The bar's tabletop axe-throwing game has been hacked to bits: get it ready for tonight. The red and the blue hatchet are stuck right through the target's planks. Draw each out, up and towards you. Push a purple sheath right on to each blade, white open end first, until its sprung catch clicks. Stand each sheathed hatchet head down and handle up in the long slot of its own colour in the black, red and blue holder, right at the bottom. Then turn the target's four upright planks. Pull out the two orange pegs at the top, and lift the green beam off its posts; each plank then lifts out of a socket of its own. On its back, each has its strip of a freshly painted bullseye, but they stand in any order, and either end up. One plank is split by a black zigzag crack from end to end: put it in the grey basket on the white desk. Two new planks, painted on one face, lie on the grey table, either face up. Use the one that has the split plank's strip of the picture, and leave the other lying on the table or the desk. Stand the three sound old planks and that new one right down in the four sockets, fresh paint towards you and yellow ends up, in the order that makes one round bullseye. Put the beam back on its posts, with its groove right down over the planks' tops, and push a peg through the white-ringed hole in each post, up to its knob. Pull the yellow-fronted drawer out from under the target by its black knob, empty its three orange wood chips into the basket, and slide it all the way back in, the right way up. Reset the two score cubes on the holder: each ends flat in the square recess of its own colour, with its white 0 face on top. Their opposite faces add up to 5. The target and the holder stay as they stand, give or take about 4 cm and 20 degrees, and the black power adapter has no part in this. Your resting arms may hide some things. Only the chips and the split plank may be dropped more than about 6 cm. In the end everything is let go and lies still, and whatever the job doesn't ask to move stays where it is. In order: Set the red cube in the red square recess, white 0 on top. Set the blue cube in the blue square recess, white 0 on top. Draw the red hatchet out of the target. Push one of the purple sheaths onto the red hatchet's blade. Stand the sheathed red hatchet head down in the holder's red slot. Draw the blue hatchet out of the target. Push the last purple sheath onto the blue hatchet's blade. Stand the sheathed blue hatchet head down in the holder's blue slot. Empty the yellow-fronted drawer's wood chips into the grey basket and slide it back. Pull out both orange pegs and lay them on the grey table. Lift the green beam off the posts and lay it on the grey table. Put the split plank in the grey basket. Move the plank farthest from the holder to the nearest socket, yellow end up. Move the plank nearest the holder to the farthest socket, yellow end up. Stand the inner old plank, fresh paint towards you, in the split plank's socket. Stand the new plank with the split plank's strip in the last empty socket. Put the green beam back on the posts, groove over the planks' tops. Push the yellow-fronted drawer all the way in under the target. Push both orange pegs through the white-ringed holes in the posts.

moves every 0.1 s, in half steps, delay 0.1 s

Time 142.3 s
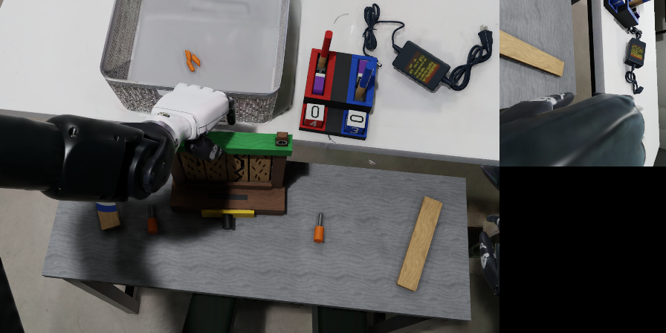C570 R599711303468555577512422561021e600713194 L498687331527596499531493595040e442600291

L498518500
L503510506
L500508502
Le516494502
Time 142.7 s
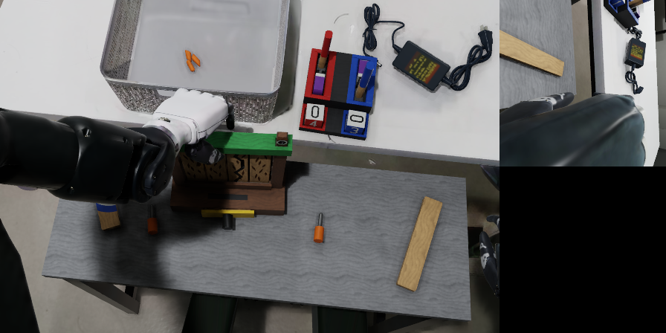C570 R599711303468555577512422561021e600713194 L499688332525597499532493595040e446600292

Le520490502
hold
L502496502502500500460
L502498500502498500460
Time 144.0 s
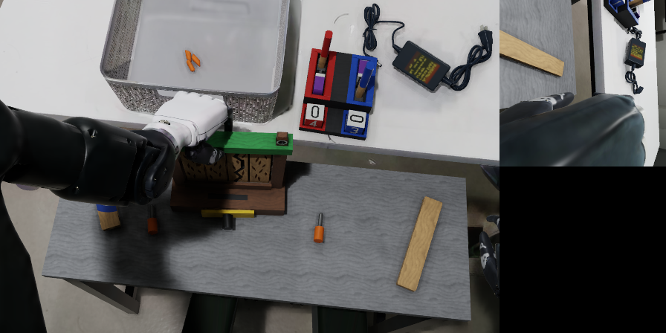C570 R599711303468555577512422561021e600713194 L498689331525597499531493595026e448597291

L500452500
L500448502
L500446502
L500446502
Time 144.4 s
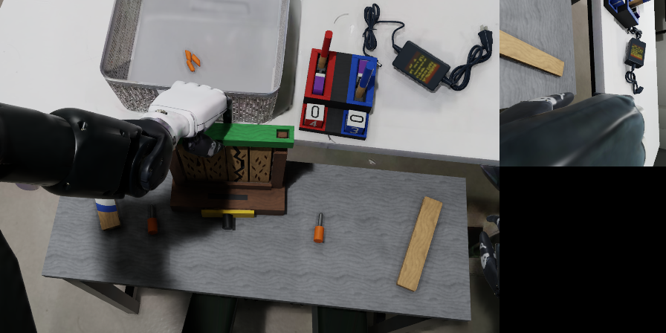C570 R599711303468555577512422561021e600713194 L498680332525597499531493595026e447591288

L500456502e502462480
L502466500e504470485
L523466487499510492490
L548460476498520484490
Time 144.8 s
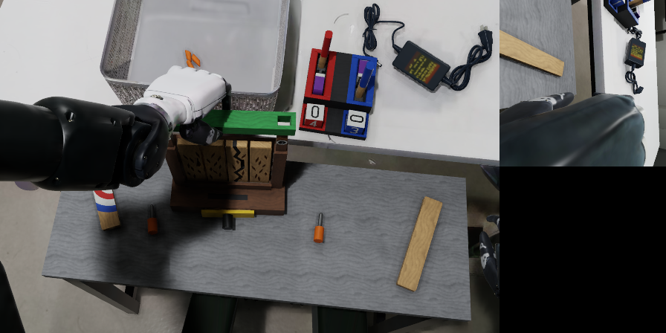C570 R599711303468555577512422561021e600713194 L500673331527596499532492594026e446586285

L570450464503532473490
L585444450504542465490
L583438432505550461490
L575434423509554459490e448532502
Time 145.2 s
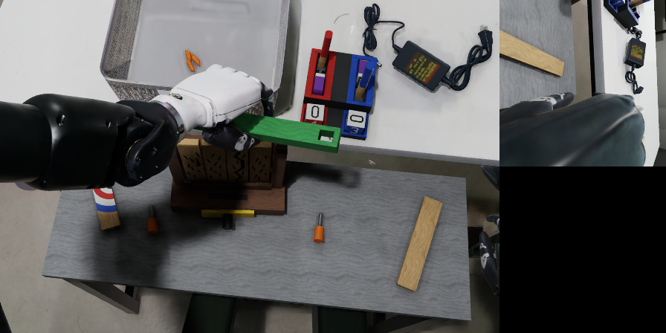C570 R599711303468555577512422561021e600713194 L516660321546589491556479580026e442586284

L552444409513554460490e438544501
L531450406515554460490
L503478405522552467490
L483502407531548472490
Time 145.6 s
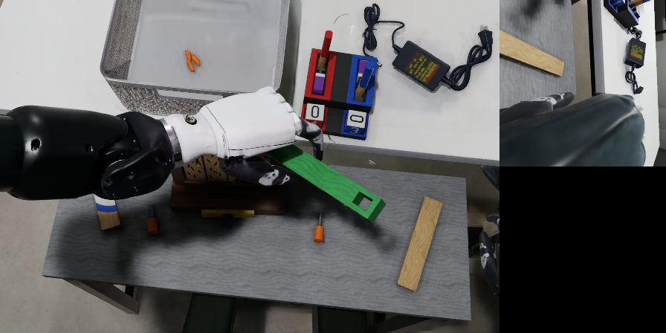C570 R599711303468555577512422561021e600713194 L524650302561577482574452546026e433594285

L467560425533534486490e442586507
L461602444534520496490e449602512
L465630474525496505490
L471642491518482512490
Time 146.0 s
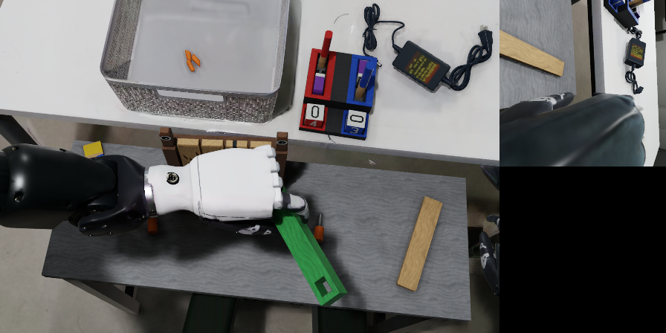C570 R599711303468555577512422561021e600713194 L518665292562578493578441519026e426609287

L478634505510472515490
L485624508500466514490e497608510
L487592508495472513490e492588501
L486568504493478509490
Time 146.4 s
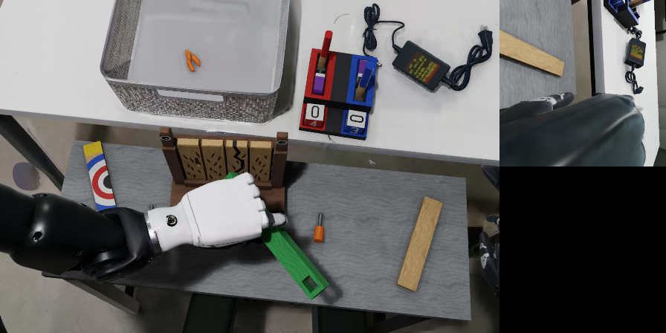C570 R599711303468555577512422561022e600713194 L514689296552585510579448533026e423628287

L488550503495482507490
L491546505495480505490
L475558511486468504490
L475562509484466504490e469672393
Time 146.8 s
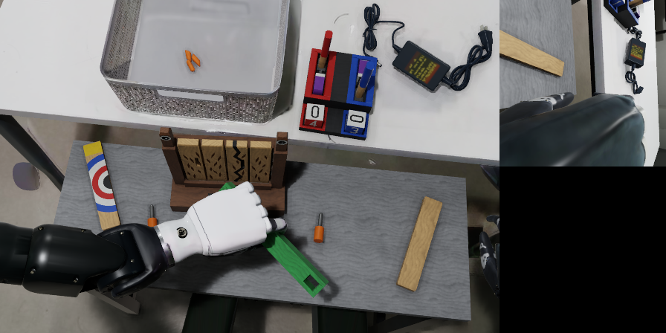C570 R599711303468555577512422561022e600713194 L513697298545588515578453541026e416652277

L478564505482464504490e497668390
L482570500480462502490
L479580492474456503490
L477588491469452508490
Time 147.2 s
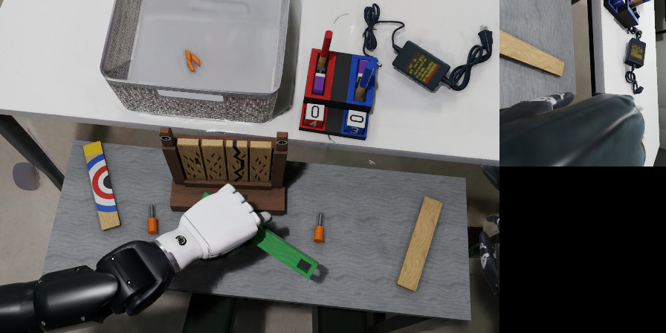C570 R599711303468555577512422561022e600713194 L509709302535592518568463563026e418681258

L480584484464450504490
L486576480466452500490e603606385
L493570473466456500490e607584397
L500570466464458498490
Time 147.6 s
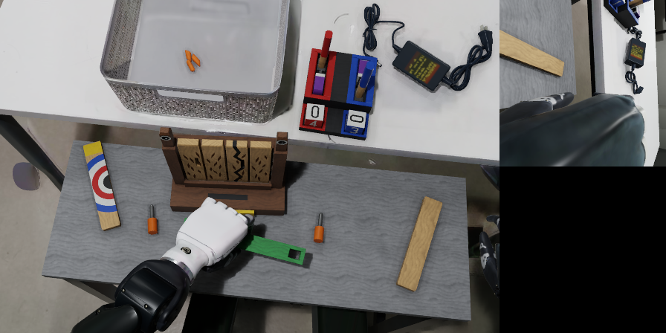C570 R599711303468555577512422561022e600713194 L504724301525597507543482588026e433701239

L505556475475472497490
L506544485488484497490
L499540494496492500490e545518454
L496538496e543516453
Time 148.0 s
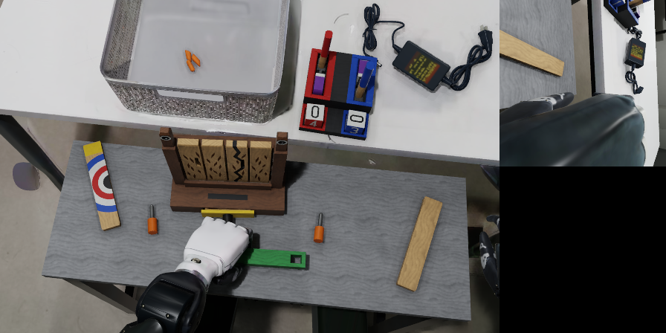C570 R599711303468555577512422561022e600713194 L504733298524597500532492594026e445707229

L501532492
L497522494
L498510498e520506482
L498504498e520504486
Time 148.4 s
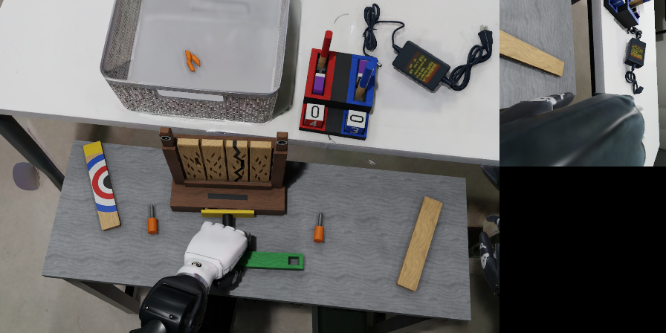C570 R599711303468555577512422561022e600713194 L505738298525597500531492595026e449709225

L500502496
L498502496
L498502496
L498502496
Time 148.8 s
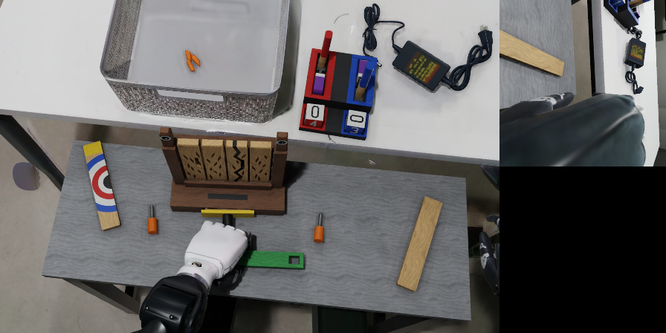C570 R599711303468555577512422561022e600713194 L505737298526597500530492595026e451710223

hold
hold
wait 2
L500500500498502500525
L500502498498502500525
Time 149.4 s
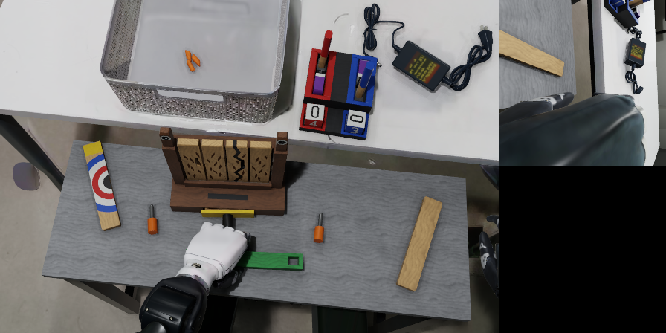C570 R599711303468555577512422561022e600713194 L505738297525597500531493595026e452710222

L498500500500500500516e527504487
L500500500500500500505e536506482
L504480498
L502458500
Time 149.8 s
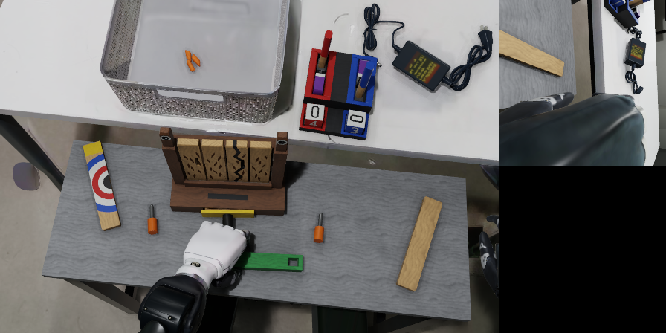C570 R599711303468555577512422561022e600713194 L505737297526597498531493595038e455710222

L500438514506500503500
L495432525513498509500e541502519
L494414537522494514500e551500524
L497400543526490515500
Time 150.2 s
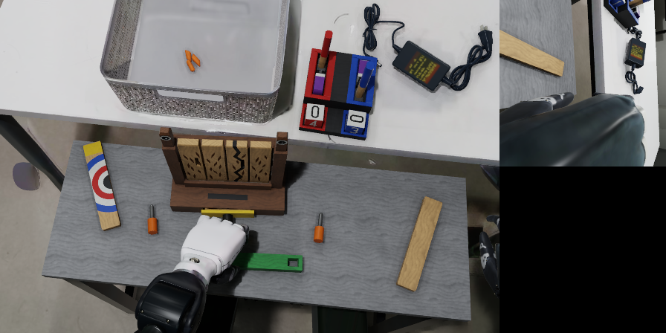C570 R599711303468555577512422561022e600713194 L503725300519598505529490595038e458710226

L493396547530490513496
L489400548531488510500
L487408548531488508500e546494529
L491414545531490506500e547494525
